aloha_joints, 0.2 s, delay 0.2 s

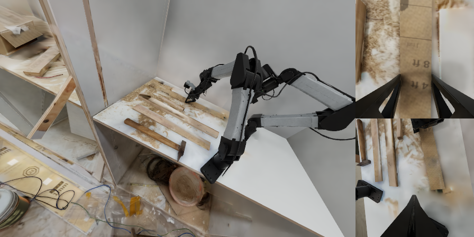R joints 5 45 49 -72 -19 -12, 154 -113 168, 31 35 -88, 37 -90 -23, 0. L joints -33 129 96 -47 -23 -64, 423 -22 17, 34 24 -91, 54 -84 -2, 61. Camera 56 554 420, 41 -62 -67, -61 -73 30
[-0.582, 2.259, 1.675, -0.819, -0.400, -1.119, 0.63, 0.079, 0.792, 0.848, -1.264, -0.334, -0.204, 0.00]

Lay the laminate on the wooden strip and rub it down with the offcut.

[-0.453, 1.845, 1.255, -0.726, -0.367, -0.948, 0.21, 0.079, 0.792, 0.848, -1.264, -0.334, -0.204, 0.00]
